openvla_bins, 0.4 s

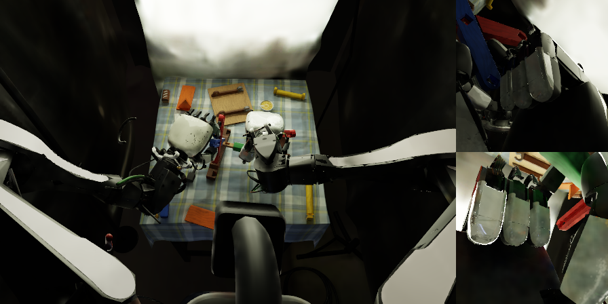R 52 -11 793, -68 19 71, -27 83 -48, 19, tips 45 94 66, 46 49 71, 24 75 6, 38 73 -9, 50 73 -26. L -33 -25 776, 80 12 59, 22 -97 -10, 18, tips 39 -94 71, 39 -49 73, 23 -73 11, 38 -73 -4, 48 -73 -18. Camera 755, 1 -50 -86

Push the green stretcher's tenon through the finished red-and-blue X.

126 127 128 128 128 128 0 128 128 128 128 128 128 128 128 128 128 128 128 128 128 128 128 128 128 128 128 128 0 128 128 128 128 128 128 128 128 128 128 128 128 128 128 128
